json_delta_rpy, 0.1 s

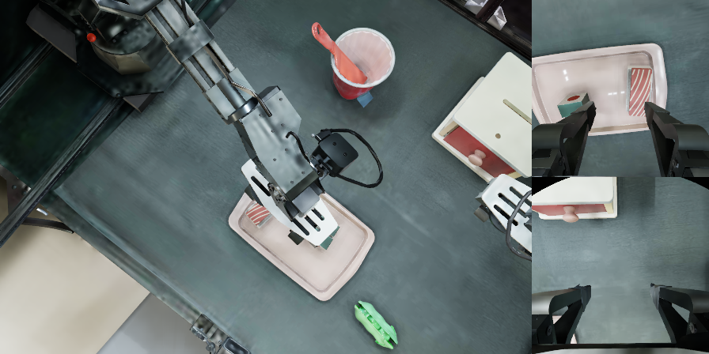R 76 -196 143, 14 -1 -99, -10 -100 0, 64. L -94 75 84, -3 -1 -100, 15 99 -2, 55. Camera -189 37 865, 16 11 -98, 61 -80 1

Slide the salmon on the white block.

{"right": {"grip": 1.00}, "left": {"position": {"x": -1.1, "y": 5.9, "z": -3.7}, "rotation": {"roll": 0.0, "pitch": 1.2, "yaw": -0.9}, "grip": 0.87}}
